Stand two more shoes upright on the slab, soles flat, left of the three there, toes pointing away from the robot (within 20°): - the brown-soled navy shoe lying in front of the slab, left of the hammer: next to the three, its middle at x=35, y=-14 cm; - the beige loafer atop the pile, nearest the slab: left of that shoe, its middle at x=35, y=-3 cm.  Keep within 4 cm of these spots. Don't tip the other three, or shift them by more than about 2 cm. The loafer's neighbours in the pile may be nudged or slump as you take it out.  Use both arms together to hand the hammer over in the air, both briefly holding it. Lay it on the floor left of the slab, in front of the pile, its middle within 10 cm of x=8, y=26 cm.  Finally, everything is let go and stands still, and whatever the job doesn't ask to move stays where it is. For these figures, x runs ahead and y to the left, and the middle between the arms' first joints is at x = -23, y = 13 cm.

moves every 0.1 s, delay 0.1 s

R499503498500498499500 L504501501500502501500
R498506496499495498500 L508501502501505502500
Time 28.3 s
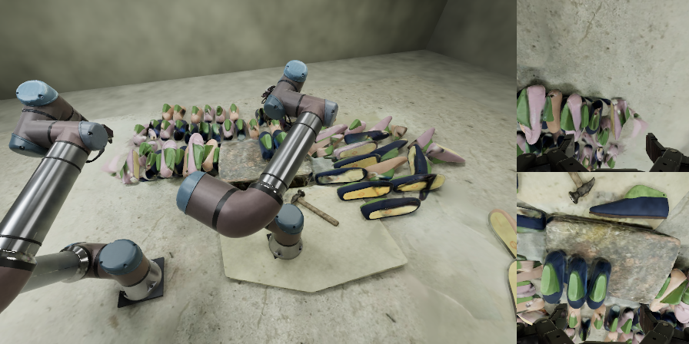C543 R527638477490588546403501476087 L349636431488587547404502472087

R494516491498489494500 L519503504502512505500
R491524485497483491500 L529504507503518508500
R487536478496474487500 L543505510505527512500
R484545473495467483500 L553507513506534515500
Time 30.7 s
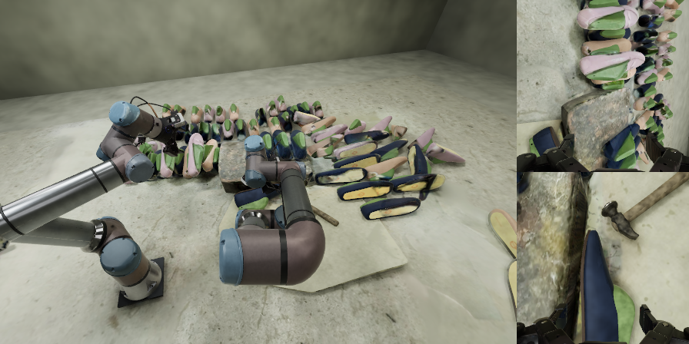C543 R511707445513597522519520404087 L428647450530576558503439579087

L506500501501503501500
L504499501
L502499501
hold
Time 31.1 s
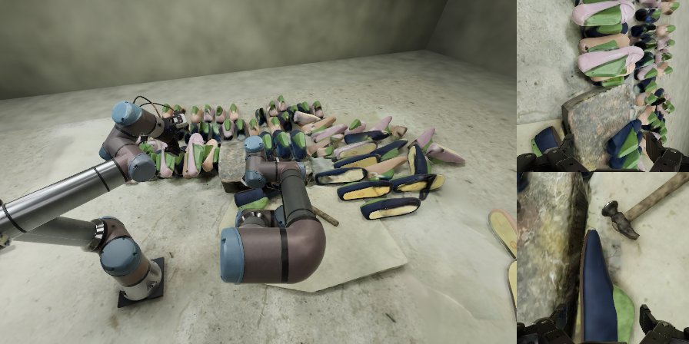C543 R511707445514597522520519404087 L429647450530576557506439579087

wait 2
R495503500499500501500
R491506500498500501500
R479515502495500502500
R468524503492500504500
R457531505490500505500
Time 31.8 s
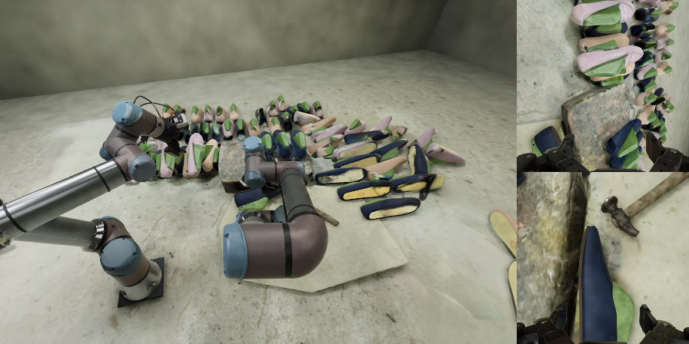C543 R508710445513597520520517403087 L429647451530576557506438579087

R449537506488500506500
R448539506488500506500
R451539505488500505500
R462539504491500504500
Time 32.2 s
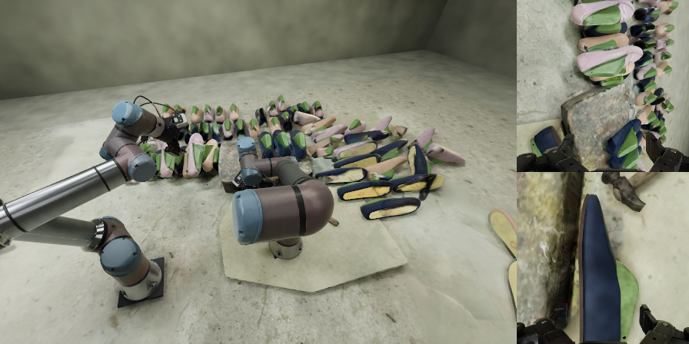C543 R497719446508599510519508402087 L429646451530576557506438579087

R474538503493500503500
R485538503496500502500
R492537503
R498534497
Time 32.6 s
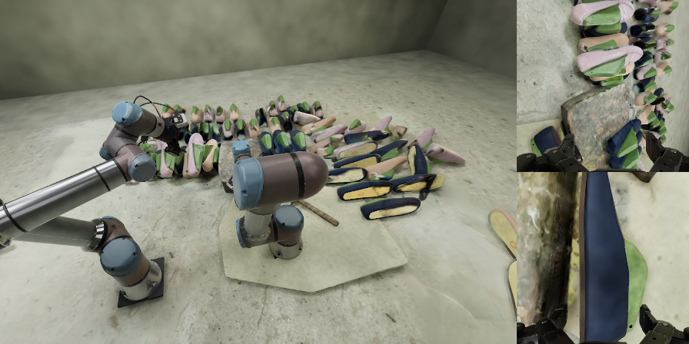C543 R491728447506600504519503402087 L429646451530576557506438579087

R501530492
R504519484
R505510477
R505503477
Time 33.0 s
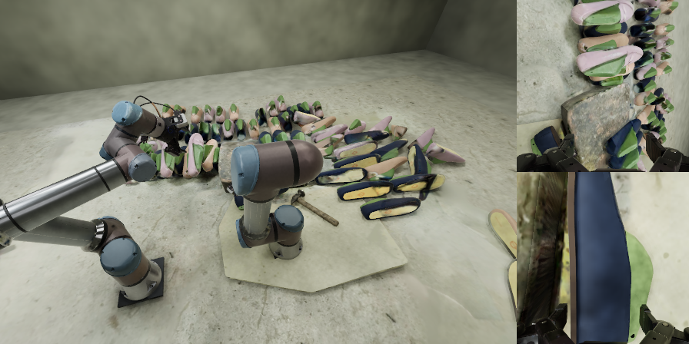C543 R491734445505600505519504402088 L429646451530576557506438579087

R506501475
R505502479
R504502484
R503503489
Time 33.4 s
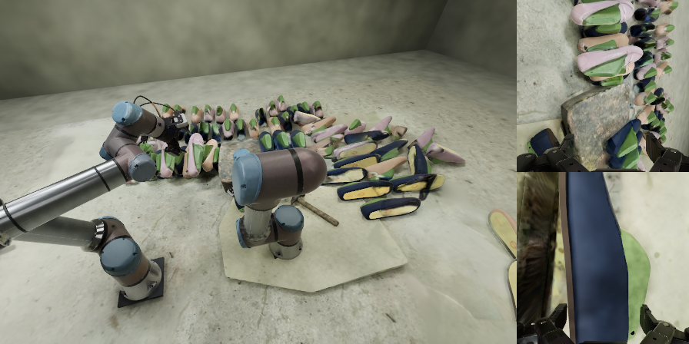C543 R492733441505600506519505402088 L429646451530576557506438579087

R502503491
R502503493
R502503494
R502503494
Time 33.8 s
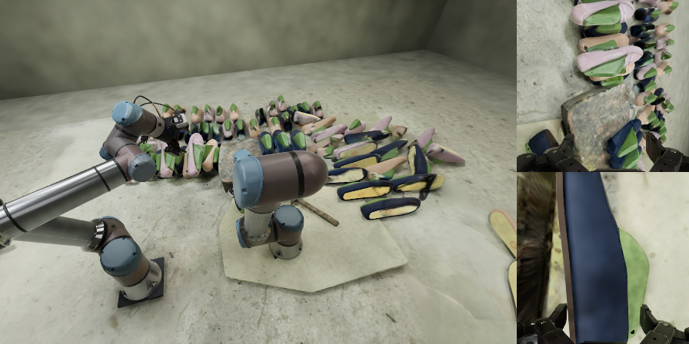C543 R492733440505600505519504402088 L429646451530576557506438579087

R501503495
R501503495
R501503495
R501502495
R501502495
R501502495
R501502495
R501503495
R501503495
R501498498
R501493501
R513489505501499499500
R525486509505498498500
R541485514509497497500
R553486515512496496500
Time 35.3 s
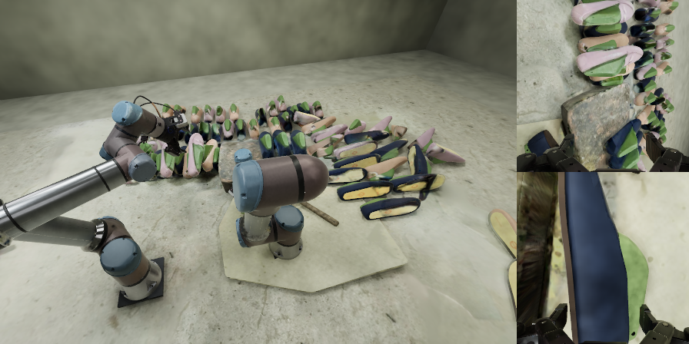C543 R495731441506600507520505402087 L429646451530576557506438579087

R559488515514496495500
R562489515514496495500
R554497514512497496500
R545505513510497496500
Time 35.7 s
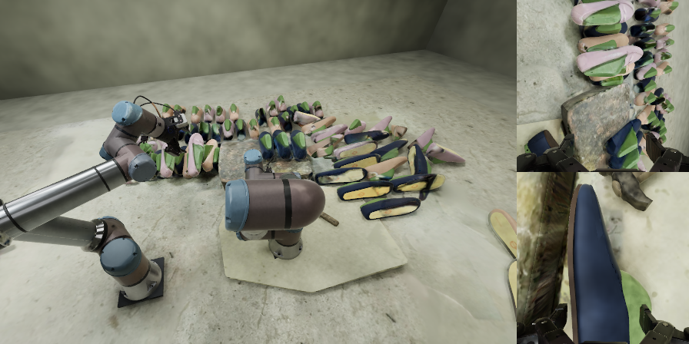C543 R509728445509598518524516404087 L429646451530576557506438579087

R532514512507498498500
R521521511504499498500
R513522509
R507521507
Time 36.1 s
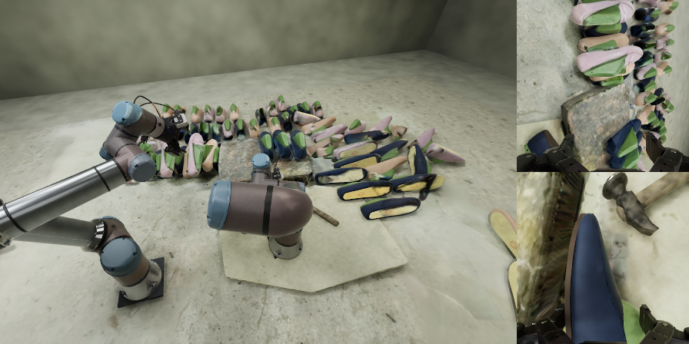C543 R517732448511597524526520406087 L429646451530576557506438579087

R504515504
R502509502
R502505501
R501502501
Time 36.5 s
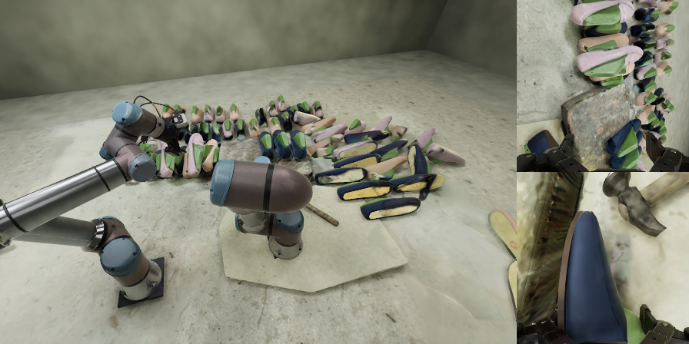C543 R517735449511597524526520406087 L429646451530576557506438579087

hold
hold
hold
hold
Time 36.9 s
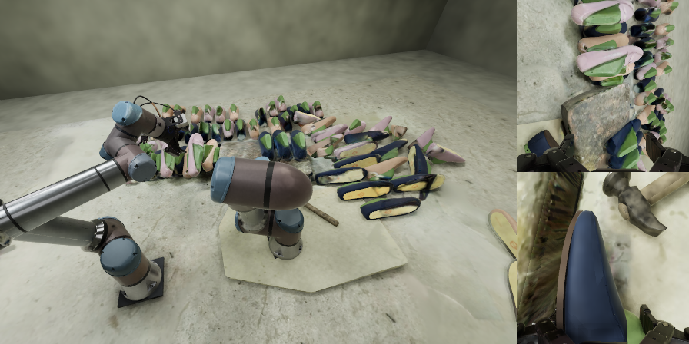C543 R517736449511597524526520406087 L429646451530576557506438579087

hold
R501500500501500500460
R501500500501500500460
R500500500501500500460
hold
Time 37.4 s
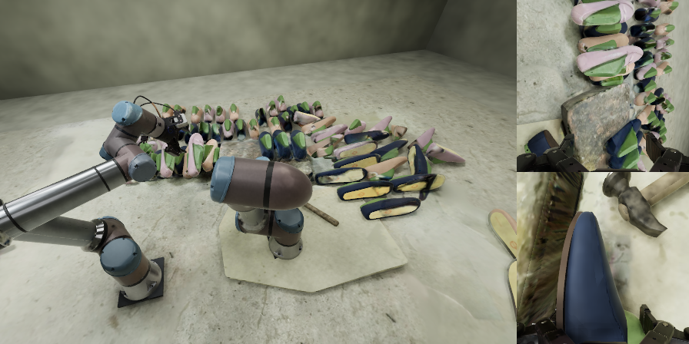C543 R518735450511596526526522406076 L429646451530576557506438579087

R499501497498500500460
R497500498498500500460
R497501498498500500460
R497501498498500501460
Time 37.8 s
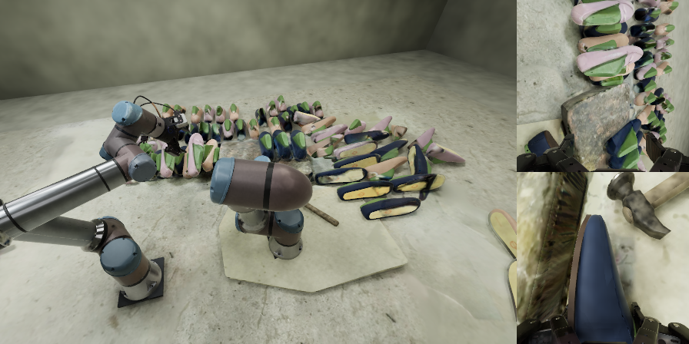C543 R518734450511596525526522406069 L429646451530576557506438579087

R498501498
R498501498
R499501499
hold
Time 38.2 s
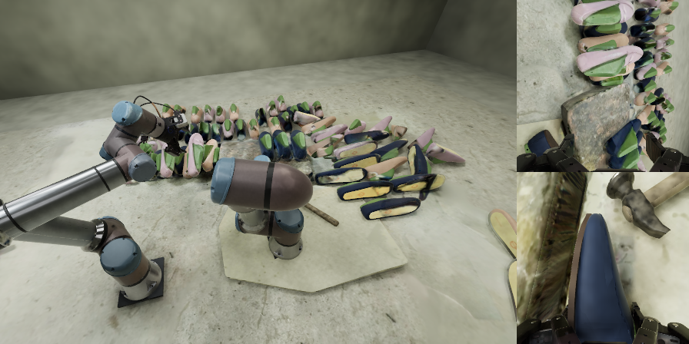C543 R517734450511596524526521406068 L429646451530576557506438579087

hold
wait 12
R499494499
R499487499
R497472498496501500490
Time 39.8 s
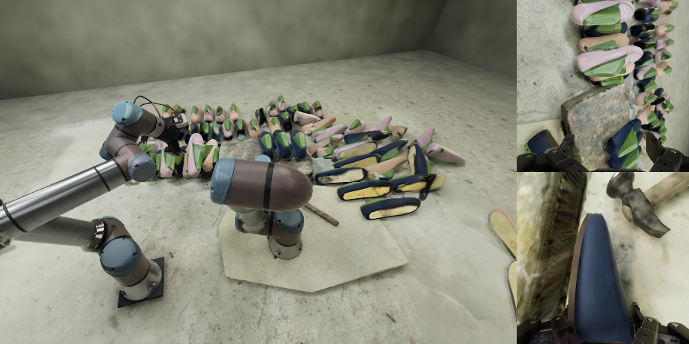C543 R517734450510597524526520406068 L429646451530576557506438579087

R496458499493502500490
R492437497485504500490
R489420495478506500490
R485406494472508500490
